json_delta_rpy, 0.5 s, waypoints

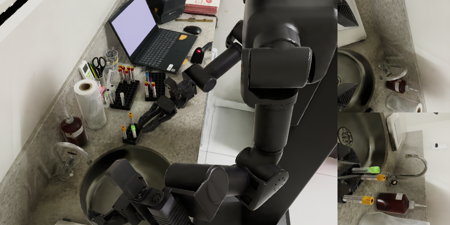R 382 58 53, 61 75 -26, 78 -63 0, 23. L 376 442 241, 76 -31 -58, -38 -92 -1, 103. Camera 145 741 932, 12 -66 -74, -98 -18 0

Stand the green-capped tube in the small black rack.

{"right": {"position": {"x": -35.9, "y": -45.0, "z": 71.5}, "rotation": {"roll": 0.1, "pitch": 0.0, "yaw": -0.3}, "grip": 0.23}}
